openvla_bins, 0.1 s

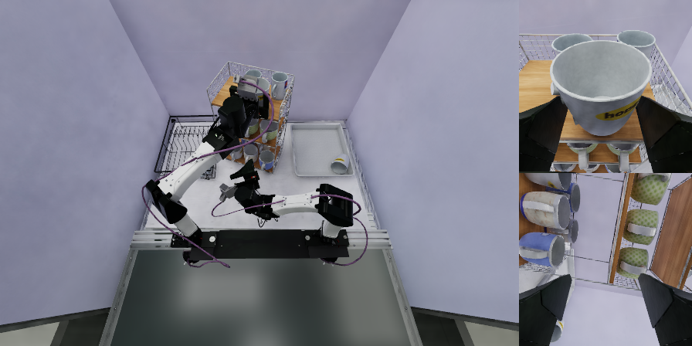R -38 -17 845, -23 -77 60, -16 -58 -80, 91. L -11 -278 704, 32 -87 39, 95 28 -15, 81. Camera 956, -1 -50 -87

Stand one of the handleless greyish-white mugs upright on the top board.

128 128 128 128 128 128 255 128 129 130 128 128 128 111
